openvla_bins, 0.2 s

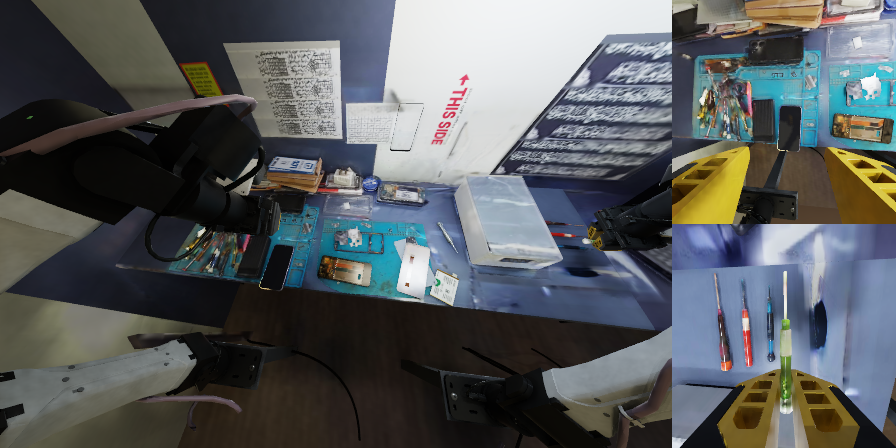R 657 43 470, 29 47 83, -12 88 -45, 6. L -169 -12 377, -2 12 99, 99 13 0, 66. Camera 554, -5 -53 -85

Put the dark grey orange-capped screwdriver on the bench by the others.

128 128 128 129 128 128 0 128 128 128 128 129 128 184
